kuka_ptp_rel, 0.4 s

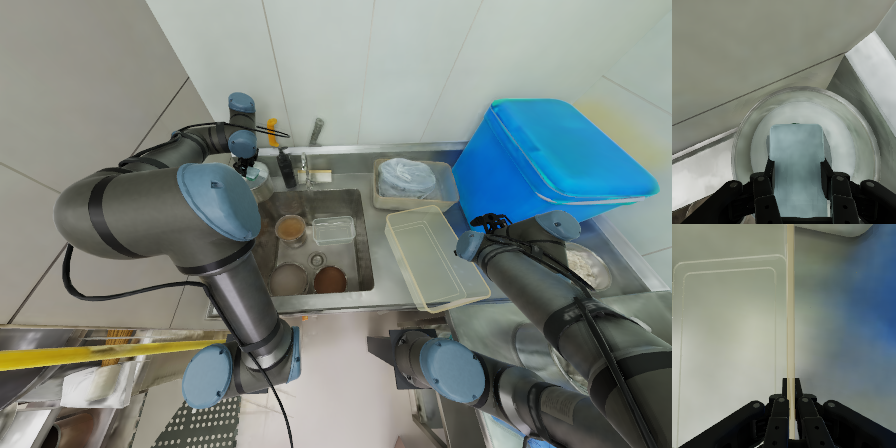R joints -111 -86 -136 -43 102 -33, 333 -490 73, 18 16 -97, 23 -97 -12, 6. L joints -79 -120 -81 -64 108 -57, 702 366 148, 5 34 -94, 93 -36 -8, 46. Camera 78 -10 753, 50 -1 -87, -2 -100 0

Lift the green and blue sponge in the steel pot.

R: GRIP(0.0)
L: PTP_REL {A1 -0.01, A2 -1.14, A3 -1.43, A4 2.58, A5 0.00, A6 -0.01}
L: GRIP(5.9)
